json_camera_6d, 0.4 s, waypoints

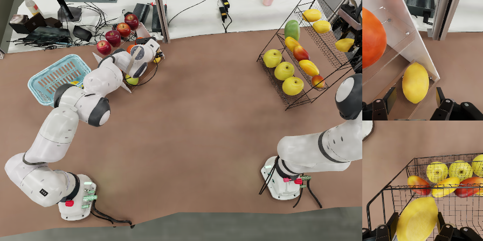R 727 -334 915, 9 49 87, -25 -83 49, 62. L -172 -421 1359, 12 -25 96, 99 -8 -14, 68. Camera 1158, -2 -40 -92
{"right": {"position": [0.727, -0.334, 0.915], "rotation": [-0.964, 0.262, -0.048, -0.251, -0.833, 0.494], "gripper": 0.062}, "left": {"position": [-0.172, -0.421, 1.359], "rotation": [-0.112, -0.964, -0.240, 0.986, -0.079, -0.144], "gripper": 0.068}}

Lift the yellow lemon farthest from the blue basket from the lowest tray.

{"right": {"position": [0.735, -0.337, 0.918], "rotation": [-0.955, 0.293, -0.040, -0.274, -0.829, 0.488], "gripper": 0.022}, "left": {"position": [-0.172, -0.419, 1.359], "rotation": [-0.114, -0.965, -0.237, 0.986, -0.081, -0.144], "gripper": 0.068}}
